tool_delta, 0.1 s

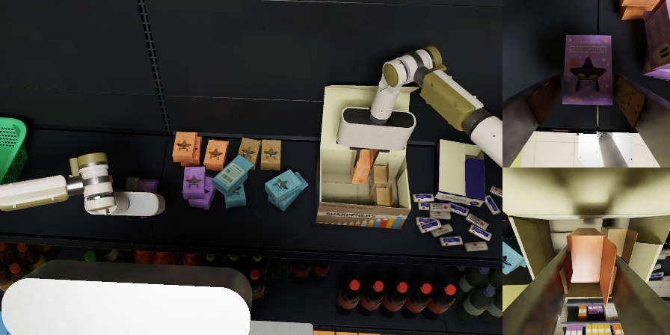R 264 956 666, 0 100 4, 99 1 -10, 28. L -266 1025 591, 2 86 50, 100 0 -4, 63. Camera 1083, 0 83 56, 100 0 0

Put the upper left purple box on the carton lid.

R499500514500500499498 L500500502500500500494
